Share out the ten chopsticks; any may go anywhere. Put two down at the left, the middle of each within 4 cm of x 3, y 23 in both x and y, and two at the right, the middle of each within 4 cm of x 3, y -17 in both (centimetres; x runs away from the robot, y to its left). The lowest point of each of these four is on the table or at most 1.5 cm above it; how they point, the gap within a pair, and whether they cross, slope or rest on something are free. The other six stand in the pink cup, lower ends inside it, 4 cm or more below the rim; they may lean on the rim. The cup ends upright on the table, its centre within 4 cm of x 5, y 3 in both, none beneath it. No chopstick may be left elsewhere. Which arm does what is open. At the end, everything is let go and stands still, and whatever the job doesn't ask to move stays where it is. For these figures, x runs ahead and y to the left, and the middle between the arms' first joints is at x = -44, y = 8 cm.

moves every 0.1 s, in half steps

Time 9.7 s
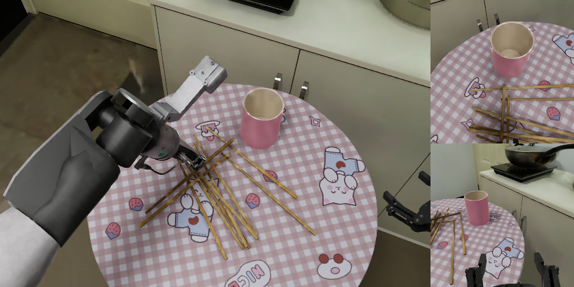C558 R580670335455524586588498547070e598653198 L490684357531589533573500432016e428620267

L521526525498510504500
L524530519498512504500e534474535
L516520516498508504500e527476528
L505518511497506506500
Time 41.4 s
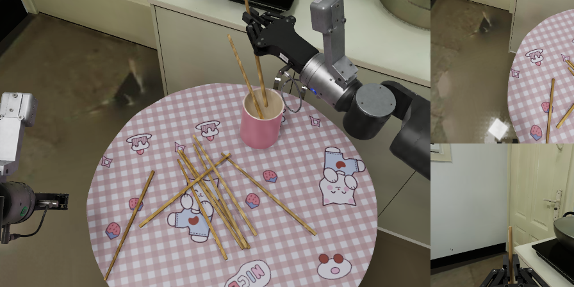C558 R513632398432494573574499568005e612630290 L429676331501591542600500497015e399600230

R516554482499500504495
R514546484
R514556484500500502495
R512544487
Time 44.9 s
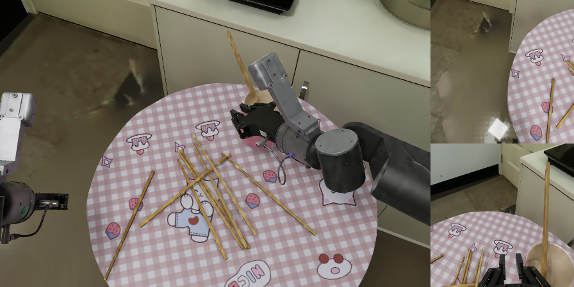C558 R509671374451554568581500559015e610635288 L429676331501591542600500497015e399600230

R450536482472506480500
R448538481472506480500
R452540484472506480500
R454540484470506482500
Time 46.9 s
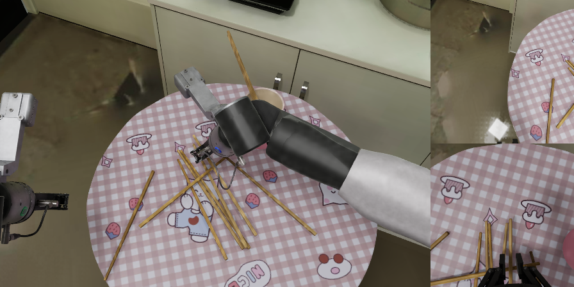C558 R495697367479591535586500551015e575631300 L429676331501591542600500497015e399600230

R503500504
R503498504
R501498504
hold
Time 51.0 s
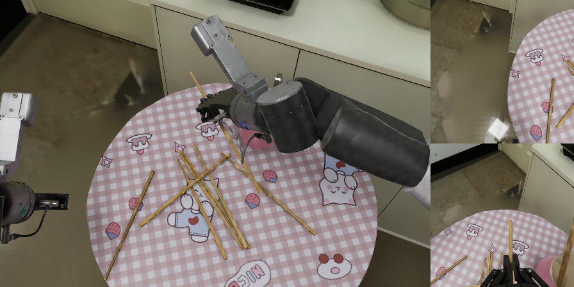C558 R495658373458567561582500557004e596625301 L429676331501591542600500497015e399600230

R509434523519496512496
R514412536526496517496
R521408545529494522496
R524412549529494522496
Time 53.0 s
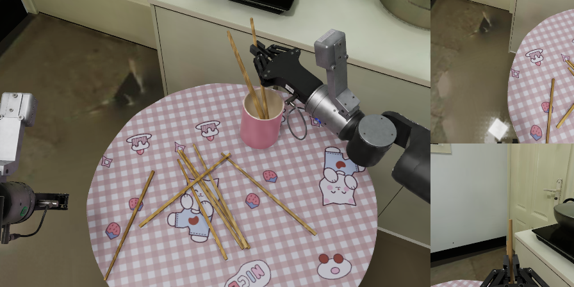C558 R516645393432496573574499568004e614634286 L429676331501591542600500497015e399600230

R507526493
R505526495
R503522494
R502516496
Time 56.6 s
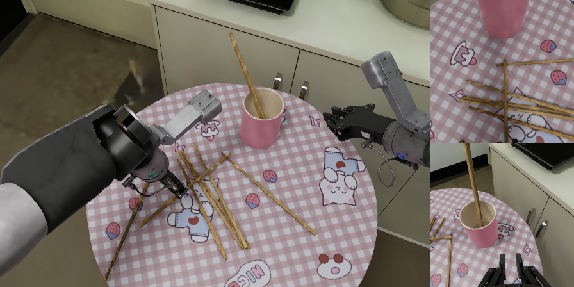C558 R554669372453557568582500557014e638615269 L480697347520596520568501427015e427601271

R544512489483506488500 L500524498498506502500
R553524480476506483500 L500522498
R543512491485506488500 L502516498498504500500
R543512491485506488500 L500508498
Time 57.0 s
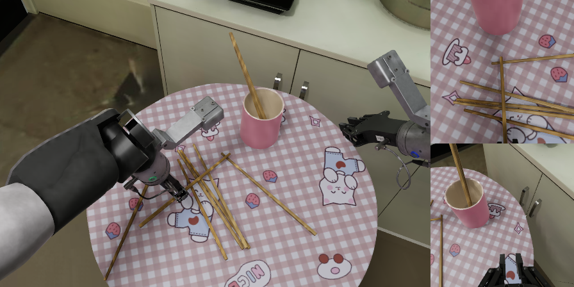C558 R563674368461570560584500554014e639612269 L480700346520596518566500425015e428602272

R557524483476506483500
R545512492483506488500
R540500499487506490500
R543502493481506490500
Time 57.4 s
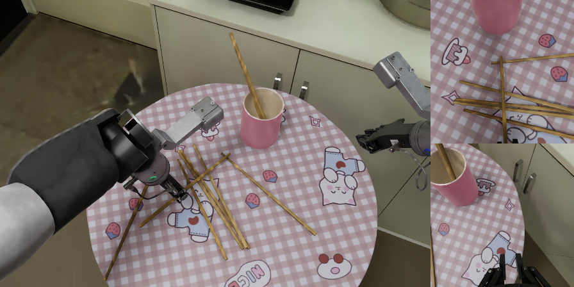C558 R572678365470582550586500551014e639611269 L480700346520596518566500425015e428602272

R542498499483506490500
R526494503491504493500
R518488504495504495500
R518486504493502495500
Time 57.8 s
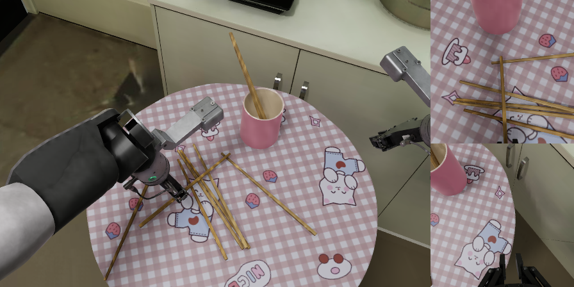C558 R578678364476587543587500549014e639611271 L480700346520596518566500425015e428602272

R517486506494502497500
R513486508496502498500
R514488504494502497500
R512486503494502497500
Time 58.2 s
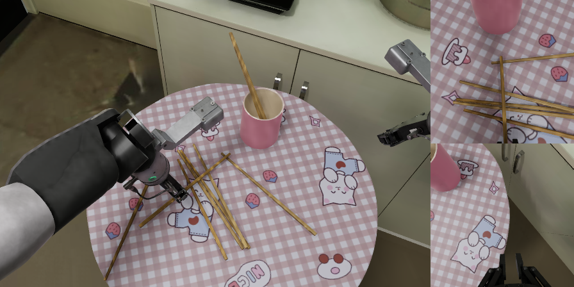C558 R581677365479590539588500548014e638611272 L480700346520596518566500425015e428602272

R512486503496502498500
R507490505
R503494504e499486504
R502496502e499486504 Le504490502
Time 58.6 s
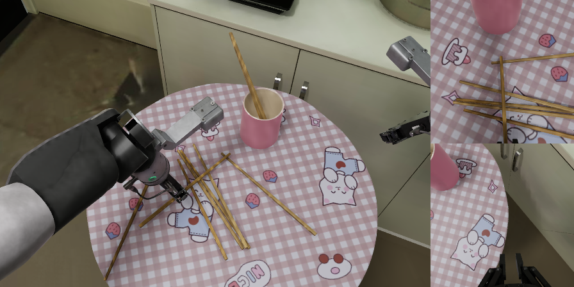C558 R582676365480590538588500547014e638610273 L481700346521596518566500425015e428602272

R506494503 Le504490502
R504494502
R502496502
hold
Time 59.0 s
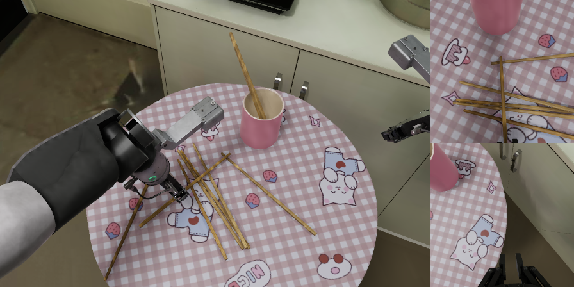C558 R582675365480590538588500547014e638610273 L480700346520596518566500425015e429601272

hold
hold
hold
hold
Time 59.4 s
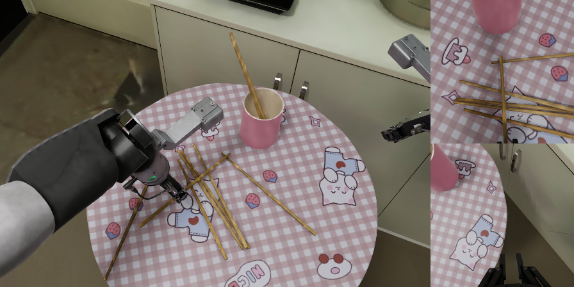C558 R582675365480590538588499547014e638609273 L480700346520596518566500425015e429601272

hold
L500510500
L500518500502498500500
L501518496
L503516492
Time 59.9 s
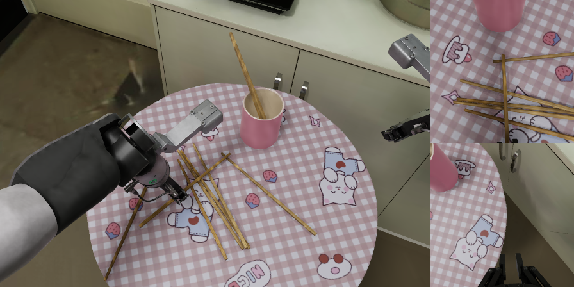C558 R582675365480590539588499547014e638609273 L480703347520596519567501425015e429602273

L504516497
L502518496
L501518496
L498518498
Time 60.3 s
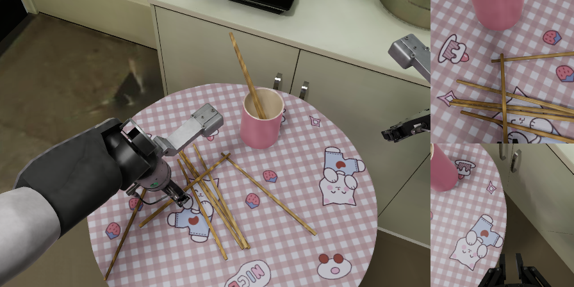C558 R582675365480590539588499547014e638609273 L480705347520596519567501426015e429603273

L498514498
L501508496
L501504496
L501504496
L501504496
L501504496
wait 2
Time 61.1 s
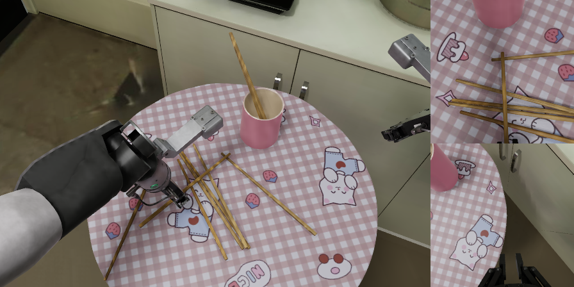C558 R582675365480590538588499547014e638609273 L480706347520596519567501426015e430604273

L500502498498500500485
L500504498498500500485
L500502500500500500494
hold
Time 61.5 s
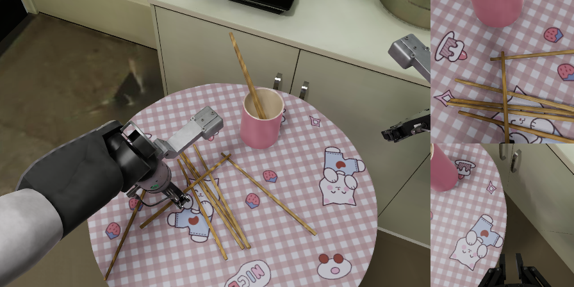C558 R582675365480590538588499547014e638609273 L480707346520596519567501425005e430604273

L500490500
L500476500
L498456500500498500496
L498442504502494500496
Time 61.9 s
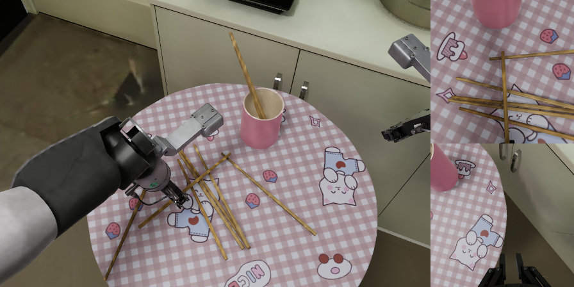C558 R582675365480590538588499547014e638609273 L480702345519596518567500426005e428602272

L494442501502492500496
L493448495500492500496
L494466499
L499484504
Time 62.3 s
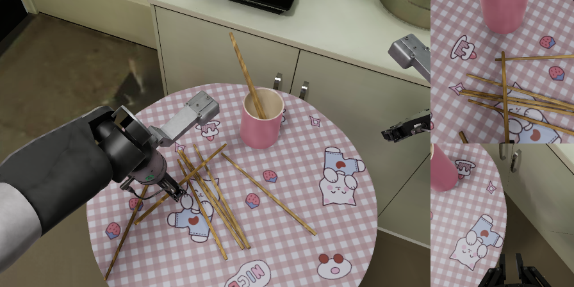C558 R582675365480590538588499547014e638609273 L479695344518596519570501429005e425599270

L500494502
L500494502
L500494502
L499494504
L500496502
hold
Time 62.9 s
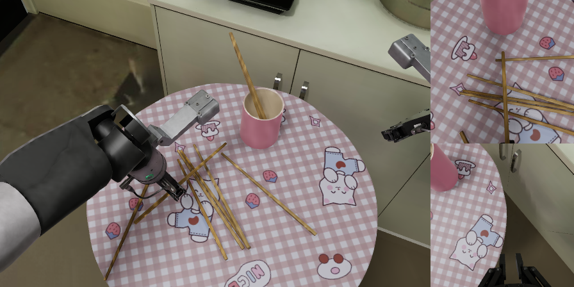C558 R582675365480590538588499547014e638609273 L479694344518596519571501429005e424599270

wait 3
L489494489500492500496
L477488477500482500496
L463492459498472500496
L456502446498466502496
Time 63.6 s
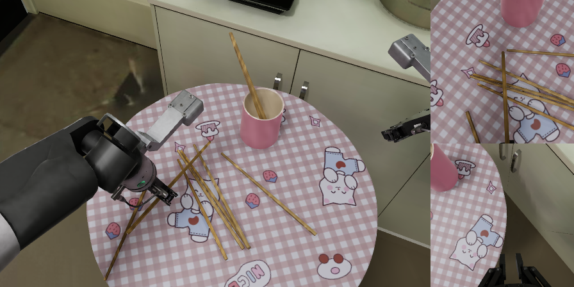C558 R582675365480590538588499547014e638609273 L473692339514597522581502442005e419600265

L471506460498478500496
L473508460496478499496e475492473
L460508453498468500496e470488466
L460508463500478502496
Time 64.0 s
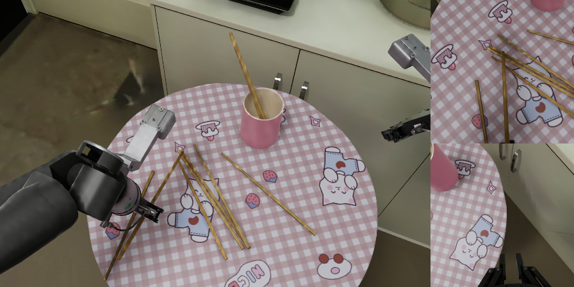C558 R582675365480590538588499547014e638609273 L466693331510597523591501458005e413600258

L473524472498486502496
L483534478498486500496
L481542473498486500496
L486530480498490500496
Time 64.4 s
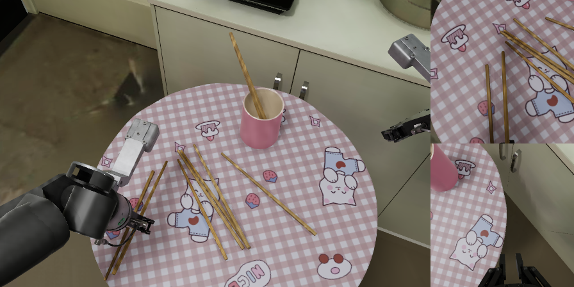C558 R582675365480590538588499547014e638609273 L462698327507597523594501467005e411602255

L496526487
L499526494
L499528496498498500496
L499524496
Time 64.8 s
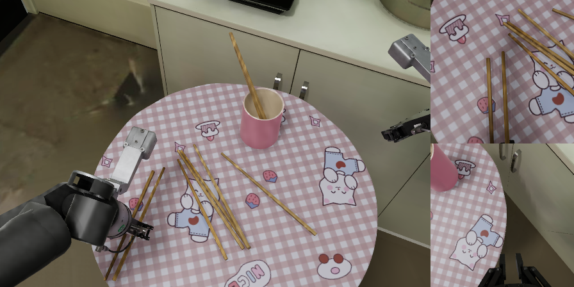C558 R582675365480590538588499547014e638609273 L461702326507597523595501469005e411604254

L501518496
L501518496
L500518498500498500496
L500520498
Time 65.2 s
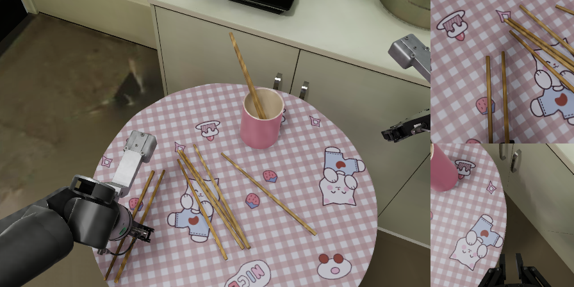C558 R582675365480590538588499547014e638609273 L461705326507597523595500470005e411605255

L500514498
L500508498
L500504498
L500504498
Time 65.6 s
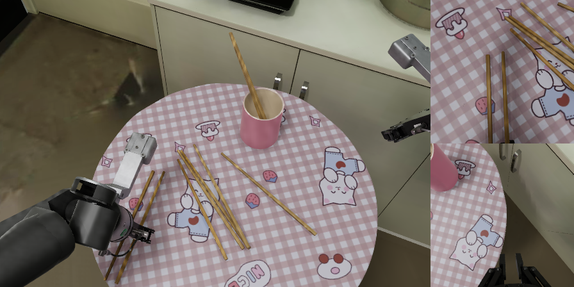C558 R582675365480590538588499547014e638609273 L461706326507597523595500470005e411605255

L500504498
hold
hold
hold
hold
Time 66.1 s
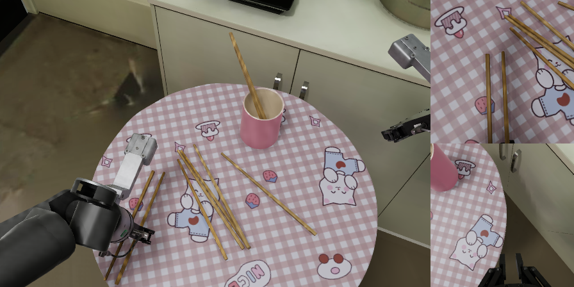C558 R582675365480590538588499547014e638610273 L461706326507597523595501470005e412606255

R487504494498500500500 L500500500500500500514
R471508490496498499500 L500498500500500500511
R443514485496492499500 L500484500500500500508
R430516481498490500500 L500470500502498500500
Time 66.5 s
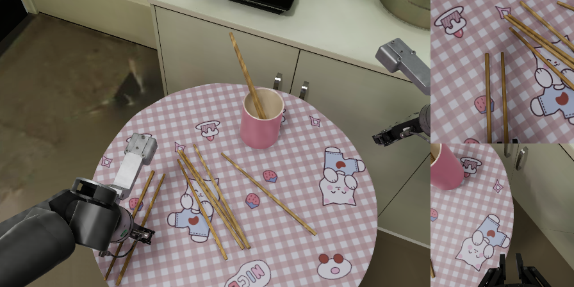C558 R576677364480591536587499549014e636612275 L461705325507597523595500470014e411605254

R436516480498492500500 L499468504
R436518478496492498500 L491452507504494499500
R430520477494490497500e476502531 L479434505506490499500
R424520476496488499500e476498533 L474424511510488499500
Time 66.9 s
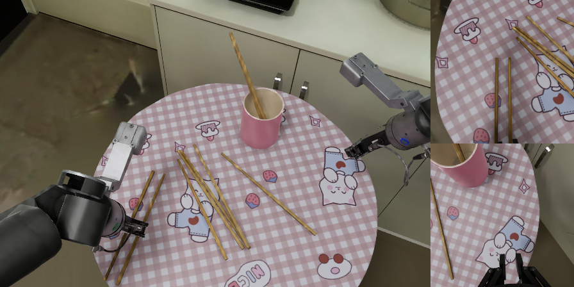C558 R564681359480592532585500553014e631614280 L458695326506596526597501475014e408602251

R434512484498490498500 L460442513510488497500
R432512481496490498500 L443458517512488498500e475498455
R430516479496490499500 L431464518510486497500e476502453
R451512488498494500500 L455476508506490497500
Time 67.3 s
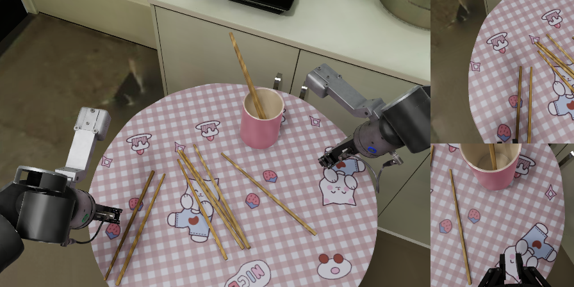C558 R551684356480593529581500558014e626616286 L448687329505594533599501484014e404600243

R453512486498494500500e479490526 L453476508506490499500
R443514485498492498500e472488531 L444470509508488499500
R436512484499490496500 L432462514510486499500
R451508488498492500500 L452470512508492499500
